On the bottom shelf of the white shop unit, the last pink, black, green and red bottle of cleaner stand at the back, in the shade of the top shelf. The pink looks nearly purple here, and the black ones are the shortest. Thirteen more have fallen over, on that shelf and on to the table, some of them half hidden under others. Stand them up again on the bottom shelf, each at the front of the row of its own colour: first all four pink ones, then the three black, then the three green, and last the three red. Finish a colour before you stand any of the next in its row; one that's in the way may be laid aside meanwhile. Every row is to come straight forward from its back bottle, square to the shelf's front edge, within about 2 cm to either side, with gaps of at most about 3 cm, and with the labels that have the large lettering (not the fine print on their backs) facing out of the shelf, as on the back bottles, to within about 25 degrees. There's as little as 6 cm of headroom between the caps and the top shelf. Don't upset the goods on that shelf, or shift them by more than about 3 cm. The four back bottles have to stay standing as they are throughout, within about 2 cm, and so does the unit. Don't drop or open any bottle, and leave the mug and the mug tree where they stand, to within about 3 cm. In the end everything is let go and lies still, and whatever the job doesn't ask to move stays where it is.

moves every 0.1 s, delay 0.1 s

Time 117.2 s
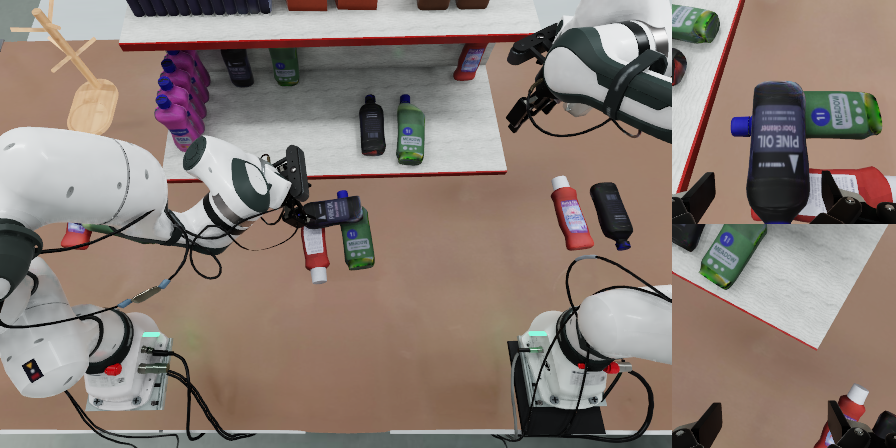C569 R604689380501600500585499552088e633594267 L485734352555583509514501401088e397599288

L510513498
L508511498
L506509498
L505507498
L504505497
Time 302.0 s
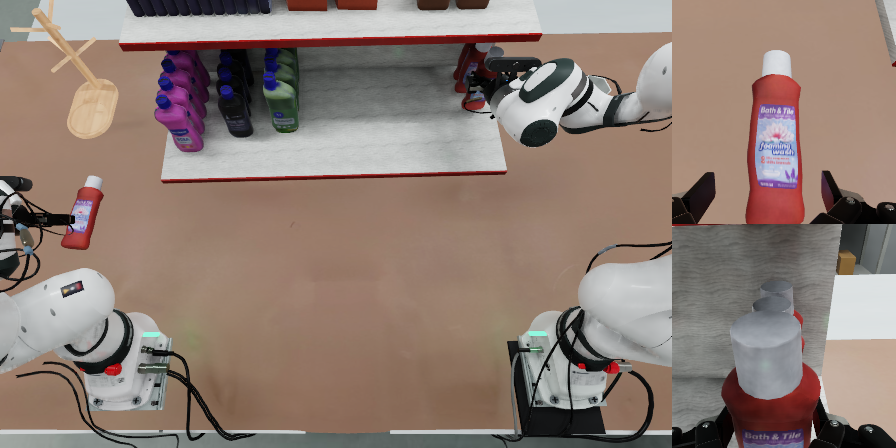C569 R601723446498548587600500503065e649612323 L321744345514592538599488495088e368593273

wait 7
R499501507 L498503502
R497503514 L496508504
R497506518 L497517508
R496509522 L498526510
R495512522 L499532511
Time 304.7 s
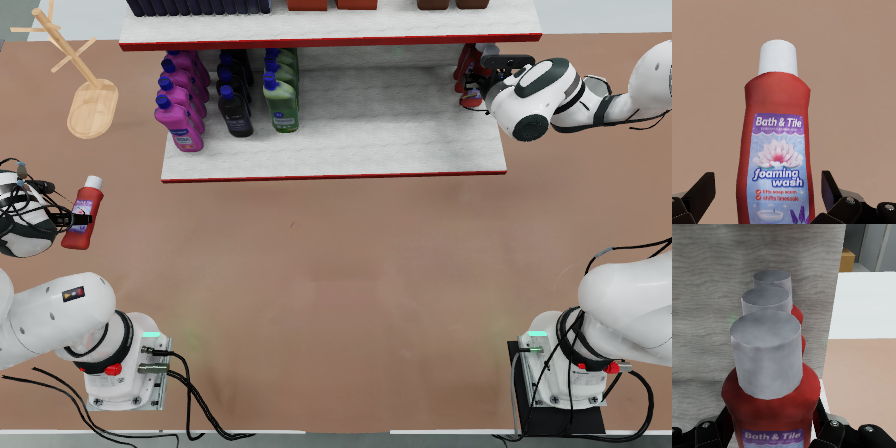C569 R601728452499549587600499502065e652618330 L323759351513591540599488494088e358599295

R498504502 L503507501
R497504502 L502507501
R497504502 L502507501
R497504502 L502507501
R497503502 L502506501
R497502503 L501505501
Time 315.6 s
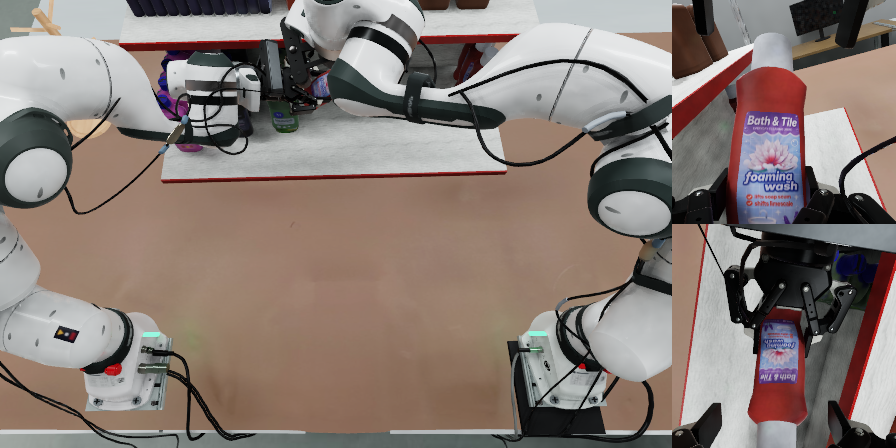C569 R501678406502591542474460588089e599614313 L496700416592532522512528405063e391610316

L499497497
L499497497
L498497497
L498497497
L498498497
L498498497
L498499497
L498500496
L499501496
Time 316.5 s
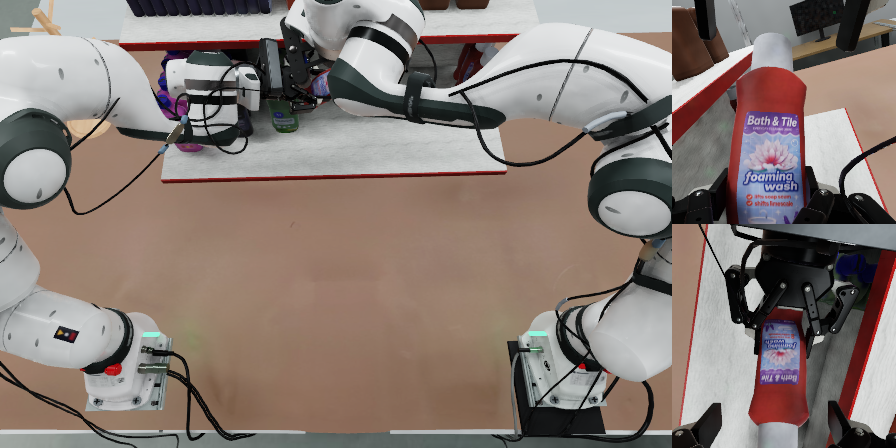C569 R501678406502591542474460588089e600614313 L495699415592532522512528405063e391609316

L499501497
L500501498
hold
hold
hold
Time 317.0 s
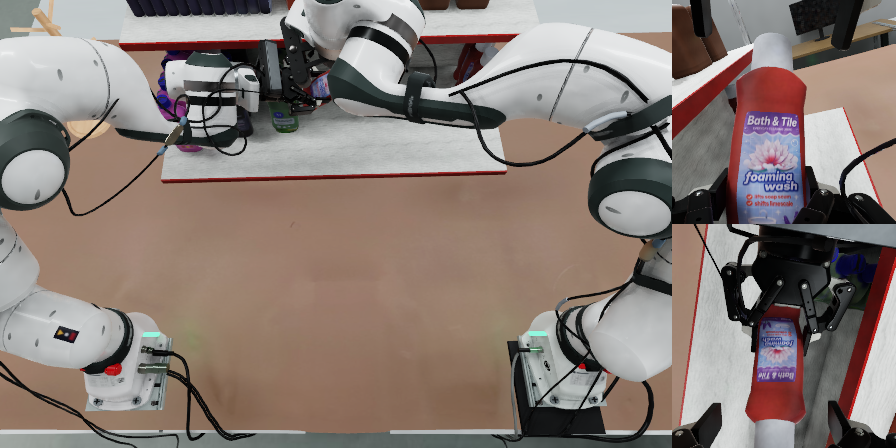C569 R501678406502591542474460588089e600614313 L495700415592532521512528405063e390609315

hold
R500505503
R500510505501500499500
R499518508503500499500
R498525512504500500500
R496529515504499500500
R496529519504500501500
R495528520504500501500
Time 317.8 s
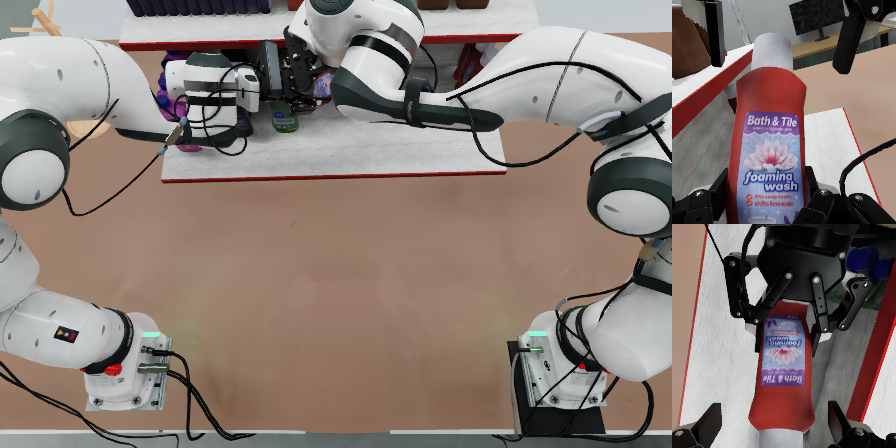C569 R503685407504591541472461588089e600614313 L495700415592532521512528405063e390609315

R494525521504501501500
R493522520504501502500
R493520519504501502500
R493517518504501502500
R494515517504502502500
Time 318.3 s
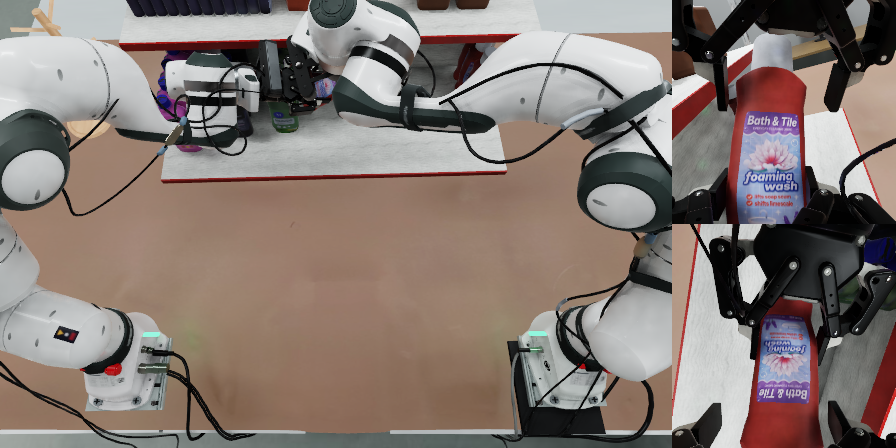C569 R503691410504591542471461587088e599616316 L495700414592532521512528405063e390609315

R494513514504502502500
R494512512504502502500
R493510511503501502500
R493508511503501502500
R493506511504501502500
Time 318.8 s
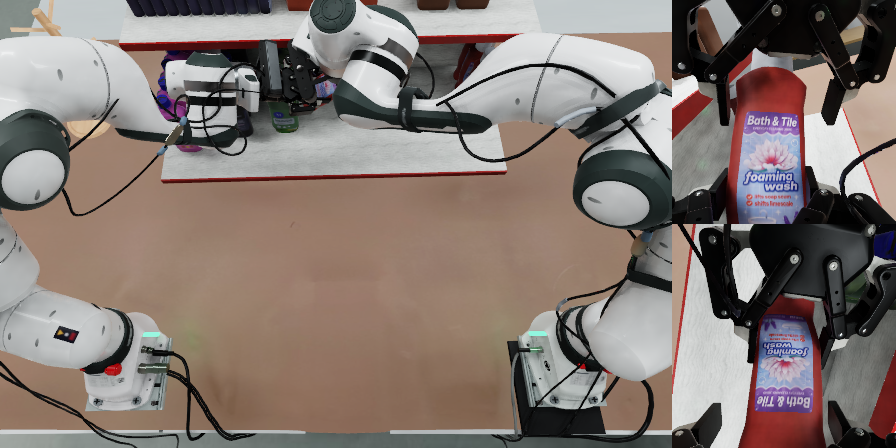C569 R503694411504591542472461588088e598617317 L495700414592532521512528405063e391609315

R493506511504501502500 Le505500497
R493506511504501502500 Le505500497
R493506511503501502500
R494507509502501502500 L501498500
R495505506 L501497501
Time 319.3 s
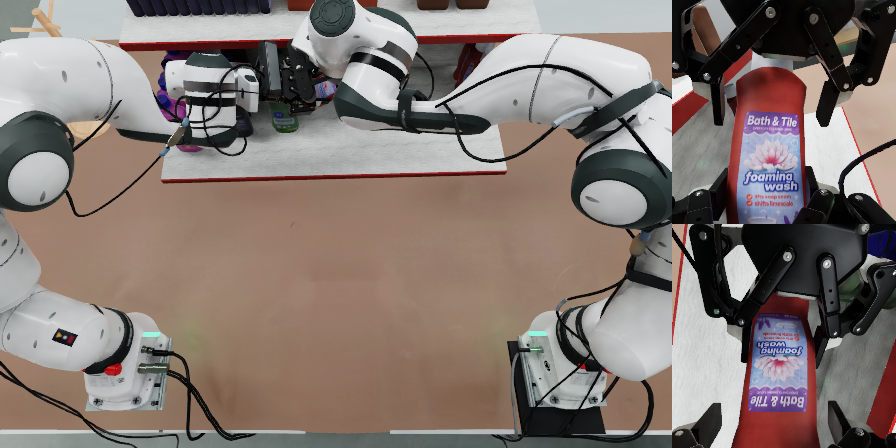C569 R502695413504590544472458587088e598618317 L495701414592532521512528405063e392609315

R496502504501500501460 L500497501
R497498502500500501460 L499498501
R498497501500500500460
R499498500500500500460
R499499499499500500460 L500501500500500500525
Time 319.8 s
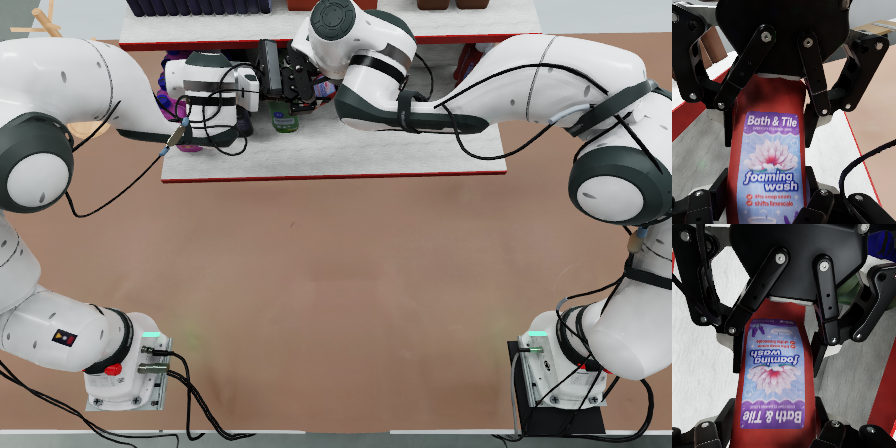C569 R502696415502589545473457586066e598619319 L495699415592532521512528405063e392609315

R499499499499500500460 L500501500499500500525
R499499498499500500460 L500501500499500500526
R500498498 L499503500500500501519
R501496499 L496504498500500501505
R502494500 L494503497
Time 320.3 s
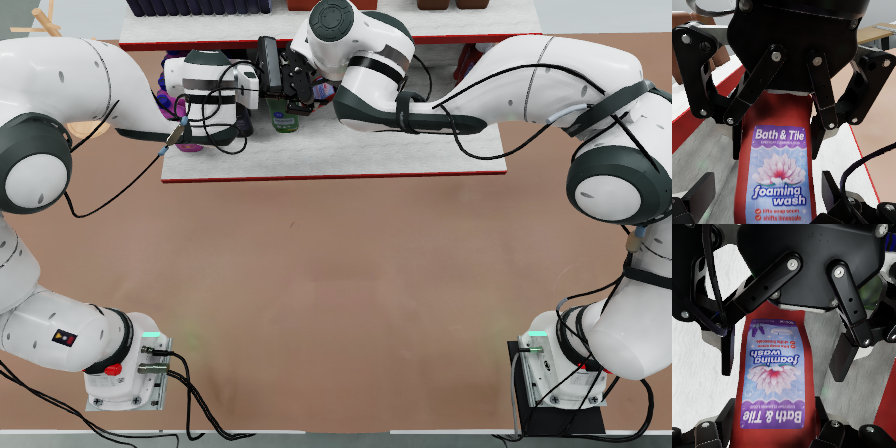C569 R501697414502589545473458586066e598619319 L495698415593531521513528405088e391608314

R502495500 L492501493500500502500
R502497499 L490498488
R507500499501498498490 L481496485
R512502499502495497490 L472495482
R524505500505491493490 L461492483
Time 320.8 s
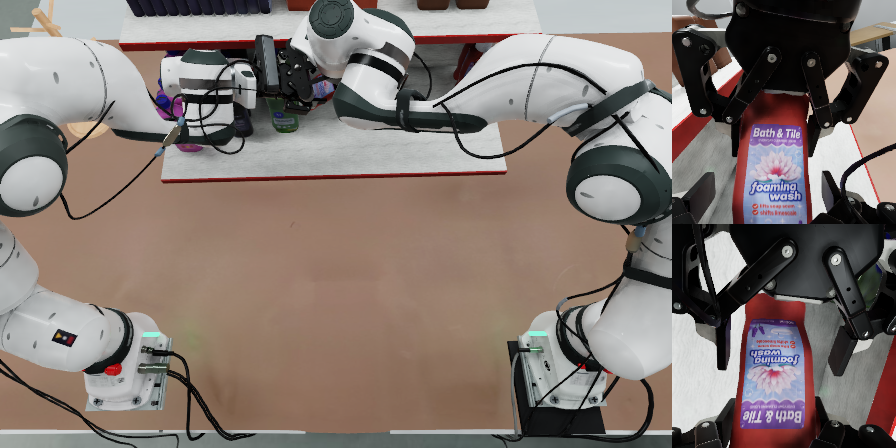C569 R501696415503589545473458586066e598619319 L493695414592531522513528405088e390606311

R535508502507486490490 L453490483
R545509502509482488490 L448492483497503508500
R551509501510480487490e526468476 L446495481495506515500
R555509499510480486490e527467474 L447499477493508521500
R557508498510480485490 L448501475493510524500
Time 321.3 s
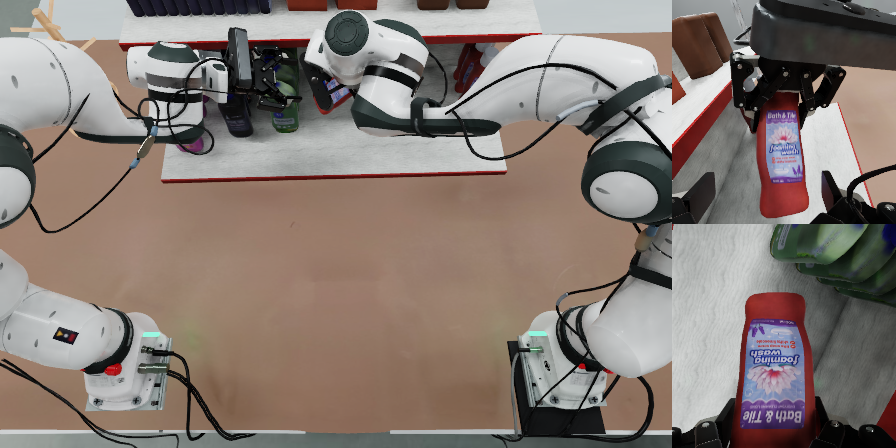C569 R510700418505586551456456578066e602616318 L479691412590539520510526404088e385602304

R558508497510480485490 L449505474493510525500
R557507497509480486490 L449508473493511526500
R557508497508481486490 L448510473494511526500
R558508496507482487490 L448511474494512526500
R557507496506482487490 L448510474495512526500
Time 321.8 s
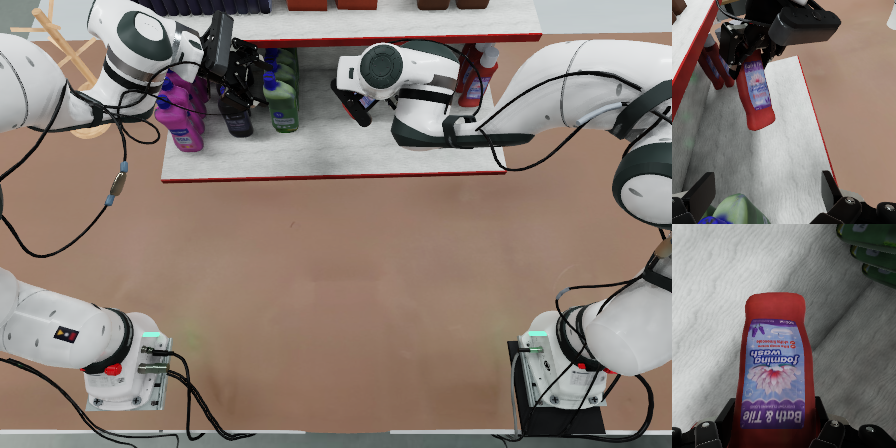C569 R529706421507579561432459560066e610609313 L460691403573568503489517402088e381597295

R556507495505482487490 L449509476495513526500
R555506494505482487490 L449506478496513525500
R555506493505483488490 L450504480497513525500
R555506492504483488490 L450503481498512524500
R555506491504484488490 L450502481499512524500
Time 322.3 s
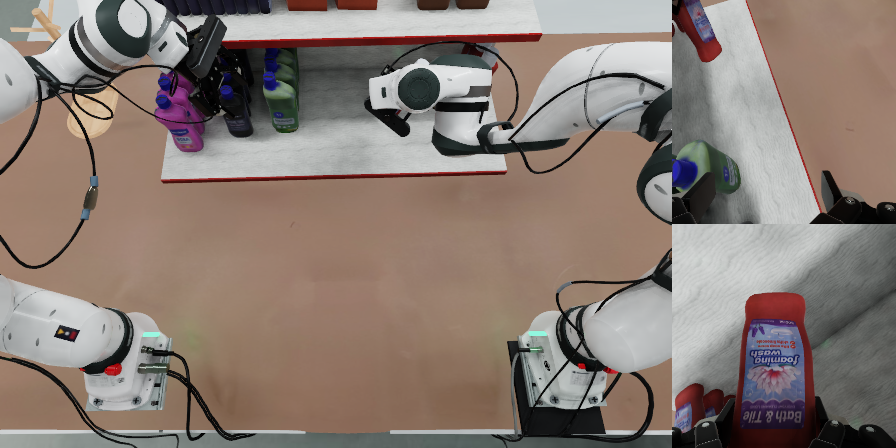C569 R546710423506574567416467544066e615605310 L442692394549587490471505405088e378596290

R554506491503484489490 L450501481500512523500
R554505490503484489490 L449500480501512522500
R553505490502485490490 L449499480502511521500
R553505489501485490490 L448499479502510520500
R553505488501486490490 L447499478504509519500
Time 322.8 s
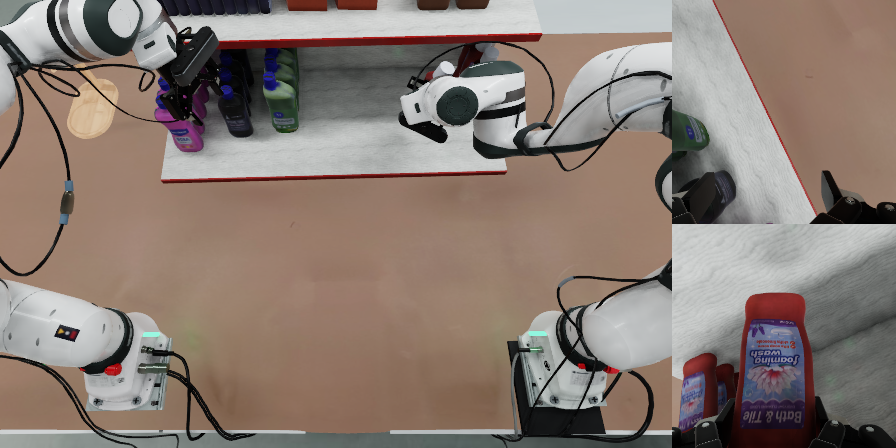C569 R562714424505571571407477530066e620603308 L428691388527595486459498409088e377595285

R552505487501486490490 L447500476505508518500
R552505487501486491490 L446500474507507516500
R551505486500487492490 L446499473508505514500
R551505486500488493490 L446499473510503512500
R550505486500489493490 L446499475513502511500
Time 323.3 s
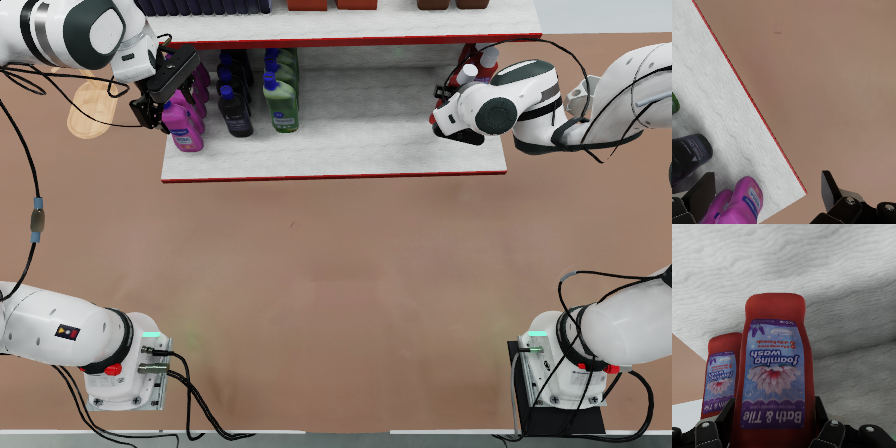C569 R579718426502569573402489514066e625602307 L412689381509599489454495412088e374593274

R549506486500489494490 L459501483511502508500
R548506486499490495490 L473503489508502506500e492502469
R535503485499493497490 L484504495505503505500
R531504489498494497490 L489506501504503505500
R525504493498494497490 L493506504503503504500
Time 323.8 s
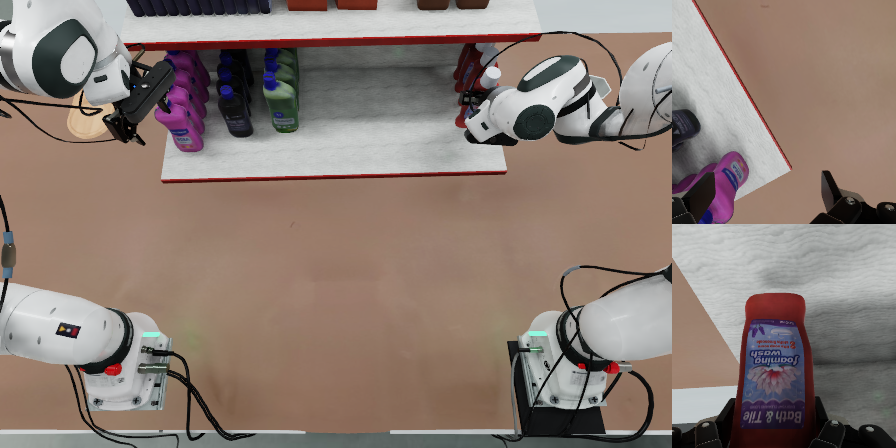C569 R595721427500567574400498502066e629602308 L402688375504600497455500411088e371594261

R523505495498494498490 L495506505502503504500
R517505500498495499490 L496504503502503503500
R511506504498497501490 L498503503501502502500
R505507506497498501490 L499502502
R501509505497498502490
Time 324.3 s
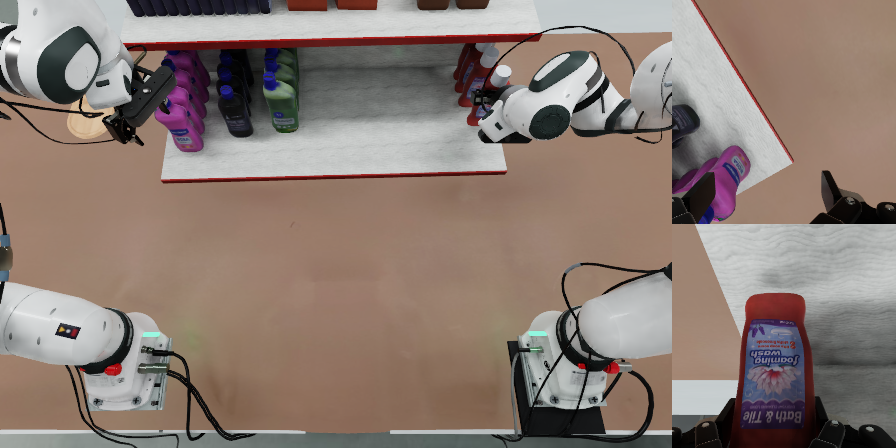C569 R601721429499567575400501498066e630602309 L400689375501600500453500412088e371594261

R500510504497498502490
R501510504497498501490
R502509503497499501490
R502509502497499501490
R503508499497499501490
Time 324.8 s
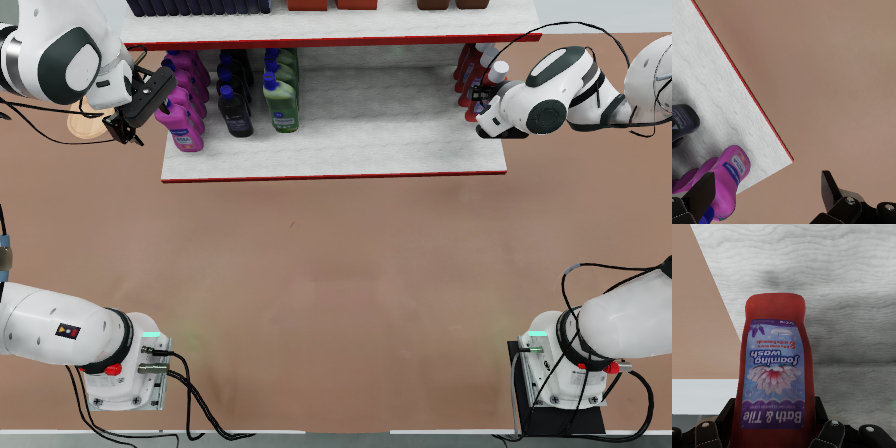C569 R601722433499566575400501498066e630604313 L400689375500600500452500412088e371594261

R503507496496499501490
R504506494496499501490
R504505493496499501490
R504505493497499501490
R503505492497499501490
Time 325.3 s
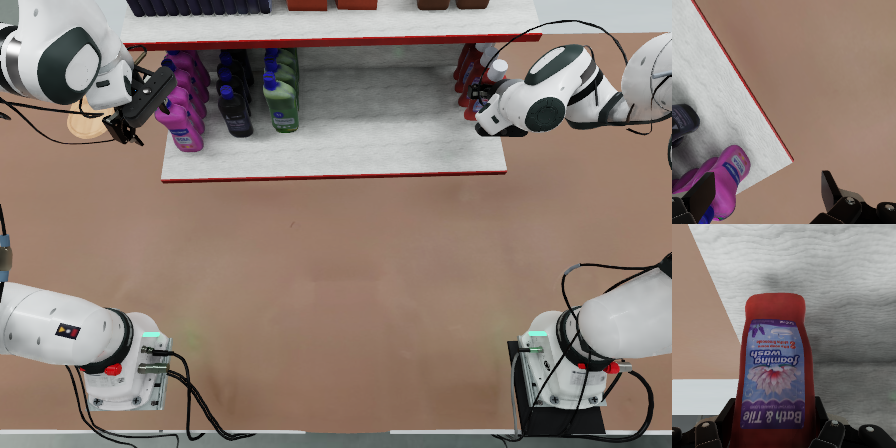C569 R601723434499567575400501498066e630605314 L400689375500600500452500412088e371594261

R503504493497499501490
R502503495
R501502497
hold
hold
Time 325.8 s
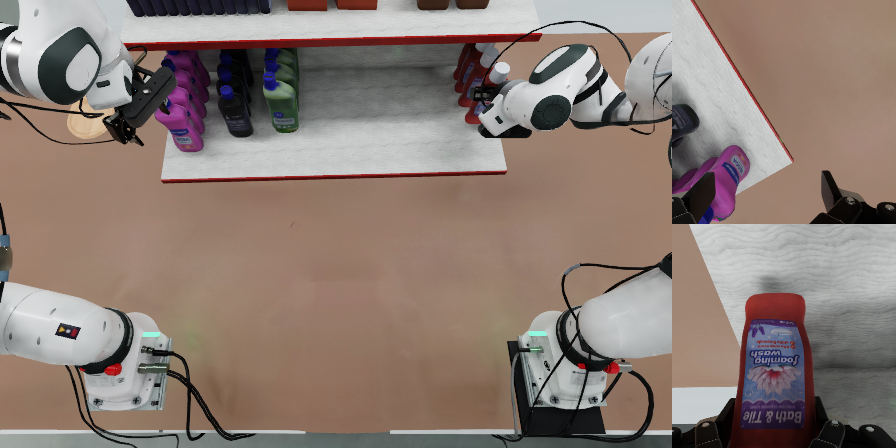C569 R602724433497569573400499497066e630605314 L400690375500600500452500412088e371594261

R498500499
hold
hold
hold
hold
hold
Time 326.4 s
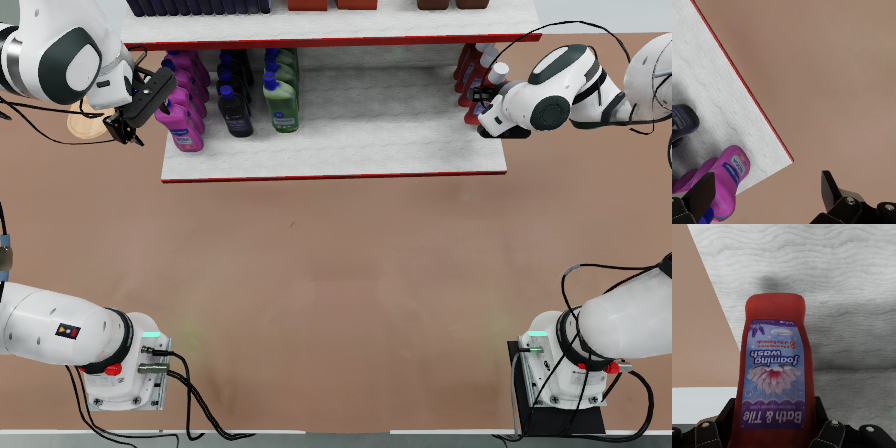C569 R601724433497569573400500496066e630605315 L400689376500600500452500412088e371594261

hold
R502502507
R502504514
R501507518
R500509522
R498510521501499500490
R497510520
R497510517
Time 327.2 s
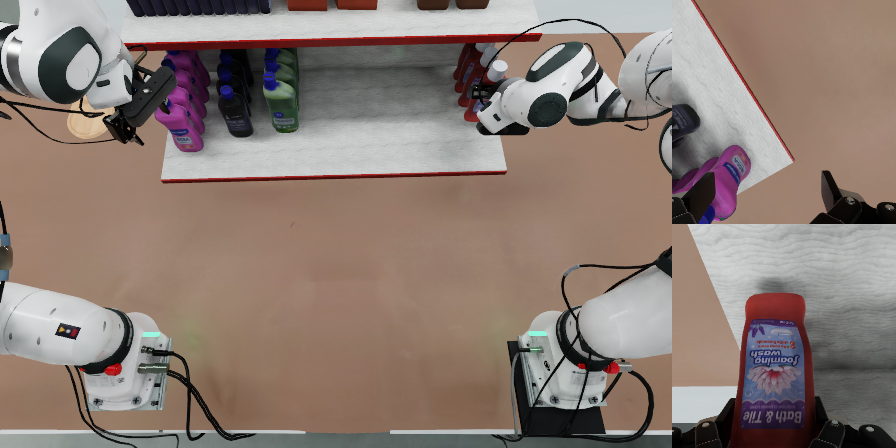C569 R602726437497568573400500496066e629607317 L400689376500600500452500412088e371594261

R497509515
R497508512
R497507511
R498505508
R499504506
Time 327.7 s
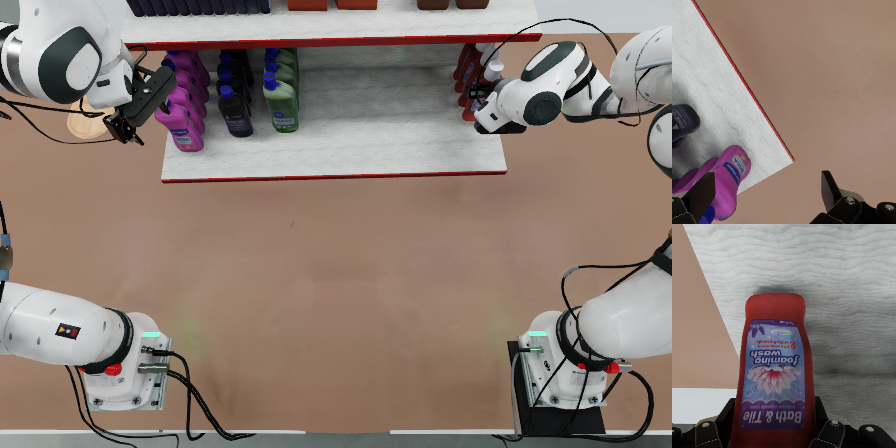C569 R601730440497569573400501495065e629609321 L400689376500600500452500412088e371594261

R500502503
R501501501
R501500502
R501500502
R501500502501502502523
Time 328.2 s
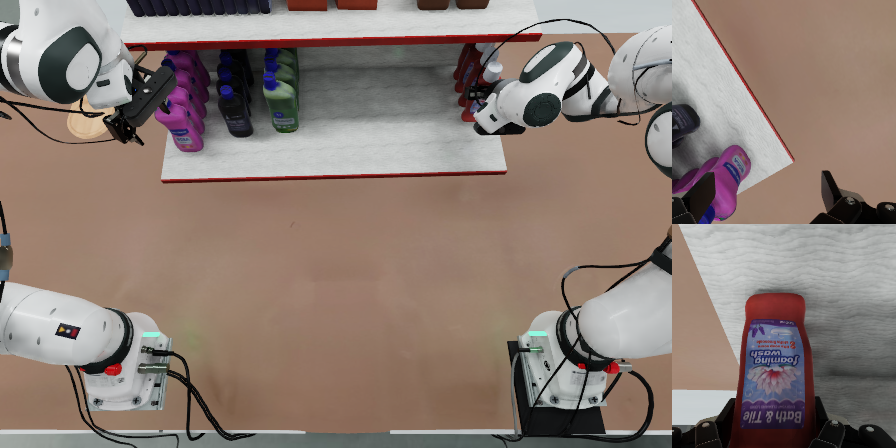C569 R601731440497569573400501494065e629610322 L400689376500600500452500412088e371594261

R501499502501502502523
R501499502501502502523
R501500501500502501515
R502502496
R502503491498500501500
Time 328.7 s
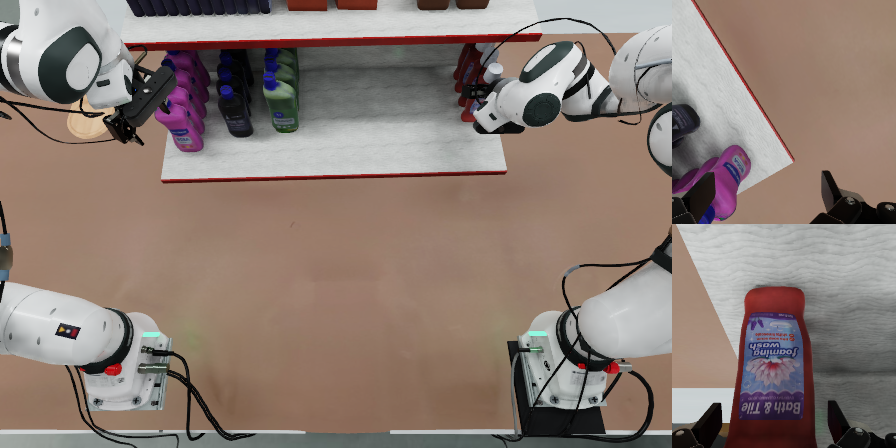C569 R601730440497568573400500495088e629610322 L400689376500600500452500412088e371594261

R503503487
R504504482497500501500
R504497476497500501500
R503489471
R501477466500500498500
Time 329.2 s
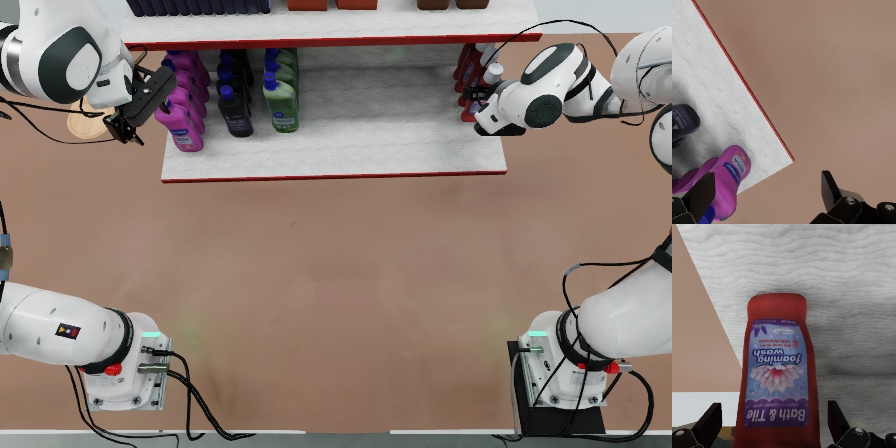C569 R602731439496569573400499496088e630609321 L400689376500600500452500412088e371594261

R501468463502501496500
R501456460504505494500
R502447459505508492500
R506449457504512493500
R510454455502513496500
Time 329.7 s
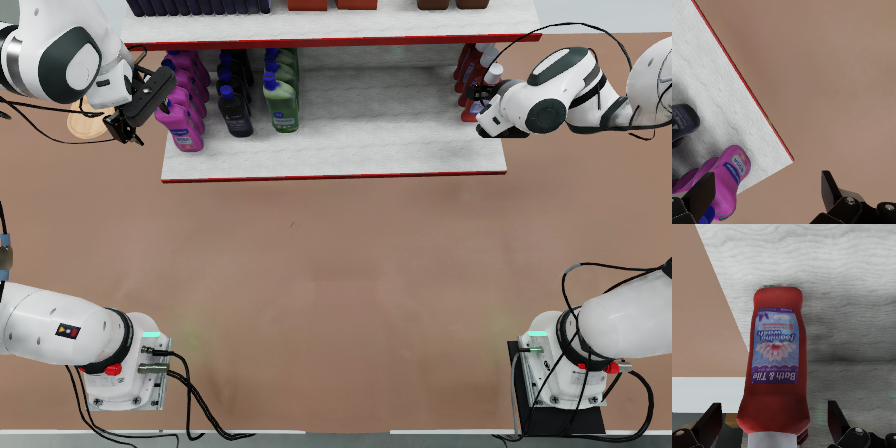C569 R601717430503565576400503501088e630601307 L400689376500600500452500412088e371594261

R516464453499516499500
R520472452496517502500
R519481458495515502500
R515487464496512502500
R511492471496509502500
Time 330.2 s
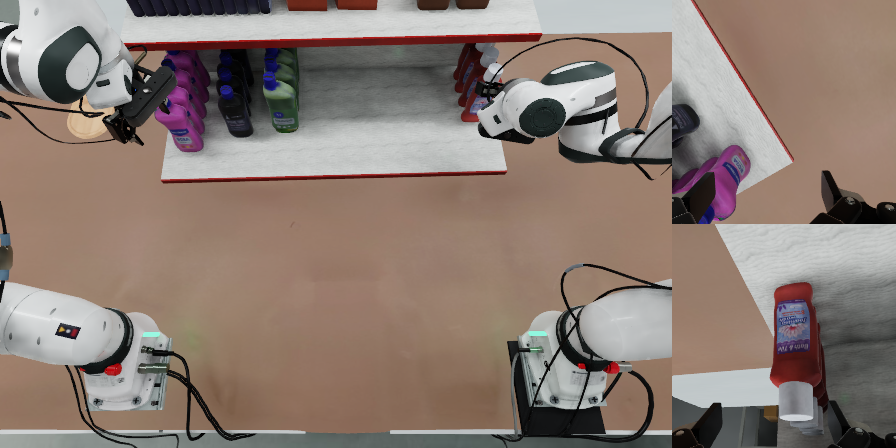C569 R605706420515566574402502519088e632595291 L400689376500600500452500412088e371594261

R507495476496507502500
R505495479496506502500
R504495481496505501500
R504494481497505501500
R503495482497504501500
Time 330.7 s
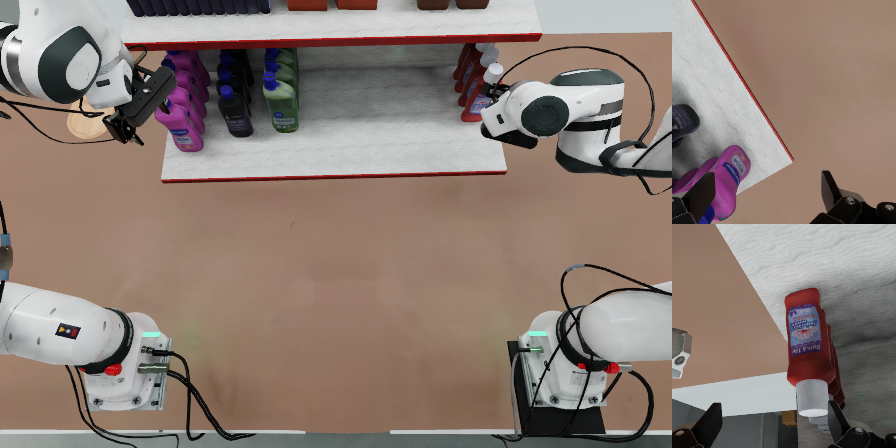C569 R607704415520568571404499528088e633594285 L400689376500600500452500412088e371594261

R502496484497502501500
R501497486
R501498488
R500498489
R500499490
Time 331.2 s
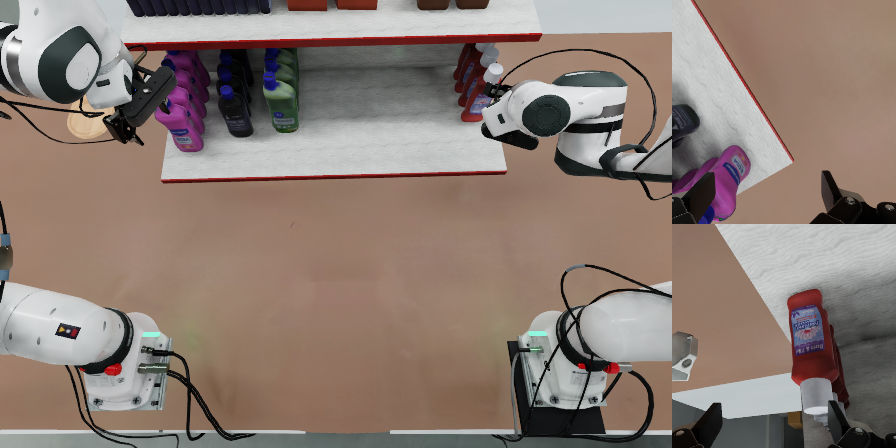C569 R608703413521569570405499530088e634594283 L400689376501600500452500412088e371594261

R500498491
R501498493
R502498496
R502499499
hold
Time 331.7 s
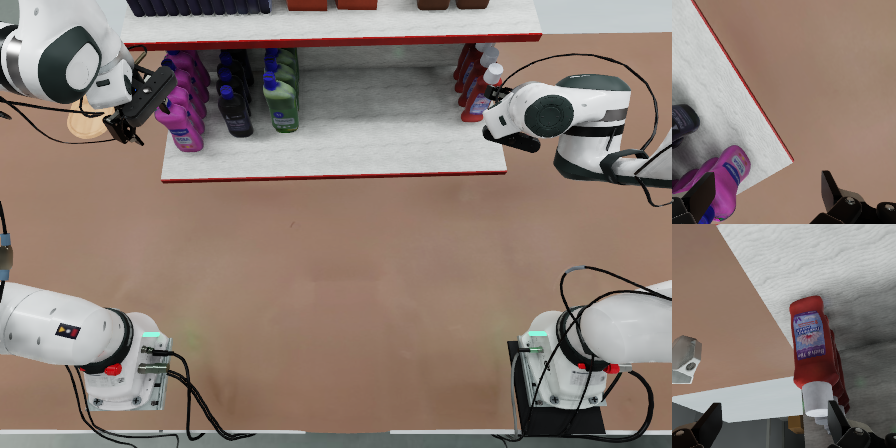C569 R608703410521570569405499530088e634594281 L400689376501600500452500412088e371594261

R500501502
R499501502
R499501502
R499501502
R499501502
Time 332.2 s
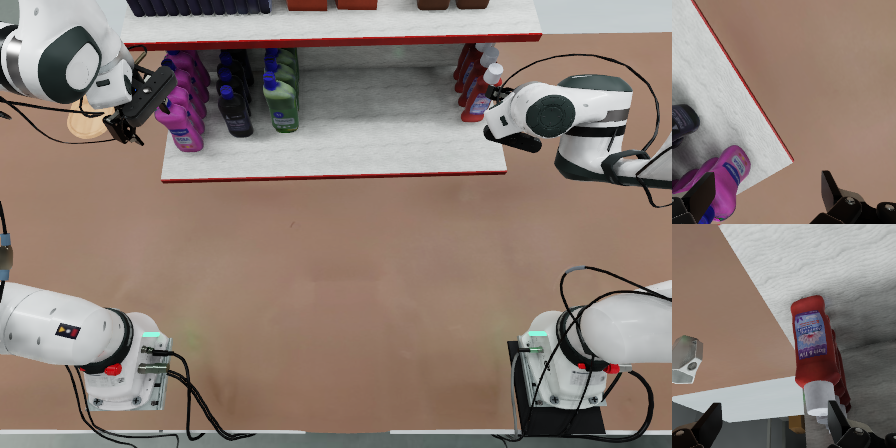C569 R608703410521570569405499530088e635594280 L400689376501600500452500412088e371594261

R499501502
R499501502
R499501502
R499501502
R499501502
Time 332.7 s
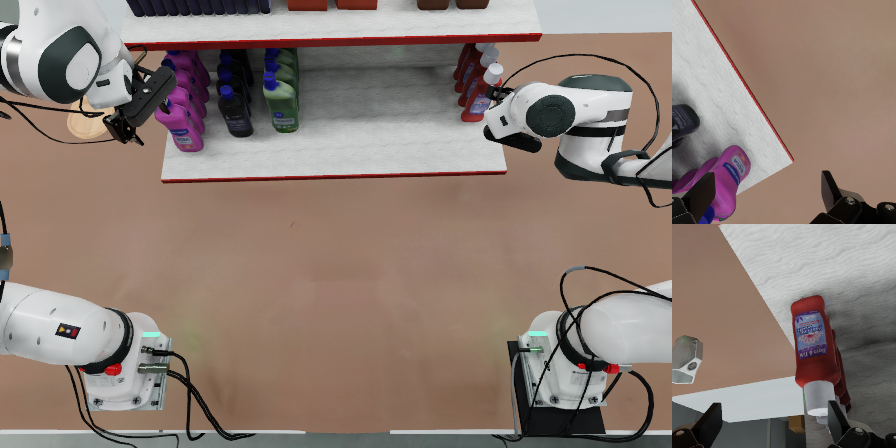C569 R608703410521570569405499530088e635594280 L400689376501600500452500412088e371594261

R499501502
R499501502
R499501502
R499501502
R499501502
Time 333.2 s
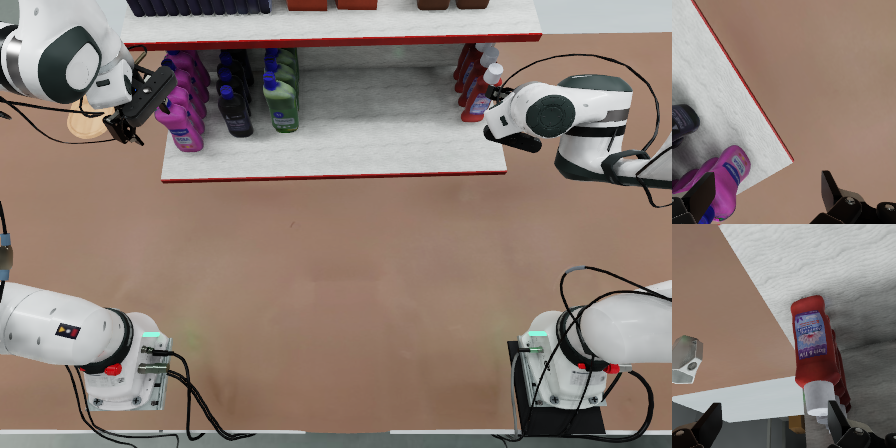C569 R608703410521570569405499530088e635594280 L400689376501600500452500412088e371594261

R499501502
R499502502
R499502502
done
